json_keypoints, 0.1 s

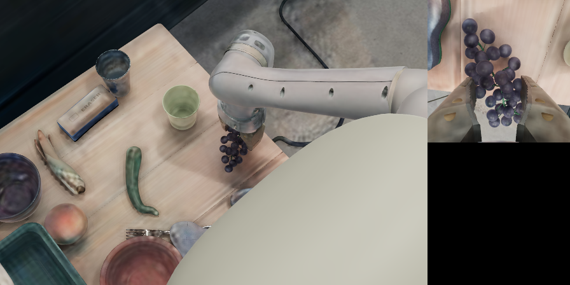R 487 -332 62, 0 0 -100, 100 9 0, 68. Camera 118 85 1266, 30 -27 -91, -68 -74 0
{"arm": {"points": [487.1, -331.5, 182.0, 442.9, -335.8, 62.2, 530.2, -327.7, 61.8]}}

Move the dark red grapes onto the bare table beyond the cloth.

{"arm": {"points": [482.1, -287.2, 184.1, 459.9, -295.7, 64.2, 503.5, -279.1, 64.0]}}
